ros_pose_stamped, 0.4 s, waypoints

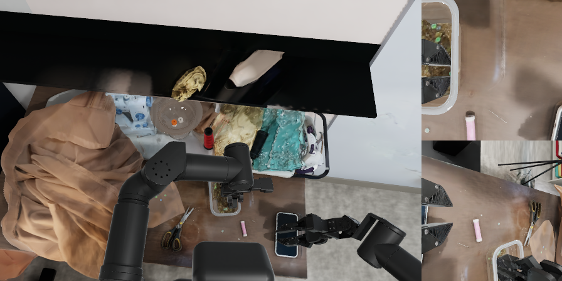R 280 -200 97, -5 70 -71, 100 6 0, 24. L 399 -28 33, 2 0 -100, -98 -18 -2, 17. Camera -2 40 1281, 46 3 -89, 10 -99 2
right_pose: {position: {x: 0.2805, y: -0.2003, z: 0.0971}, orientation: {x: -0.632, y: -0.674, z: -0.262, w: 0.279}}
right_gripper: {position: 0.0241}
left_pose: {position: {x: 0.3986, y: -0.0276, z: 0.0328}, orientation: {x: -0.767, y: 0.641, z: -0.009, w: 0.008}}
left_gripper: {position: 0.0171}

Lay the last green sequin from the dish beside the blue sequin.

right_pose: {position: {x: 0.2806, y: -0.2003, z: 0.0971}, orientation: {x: -0.632, y: -0.674, z: -0.262, w: 0.279}}
right_gripper: {position: 0.0246}
left_pose: {position: {x: 0.3964, y: -0.0272, z: 0.0231}, orientation: {x: -0.767, y: 0.641, z: -0.005, w: 0.006}}
left_gripper: {position: 0.0180}
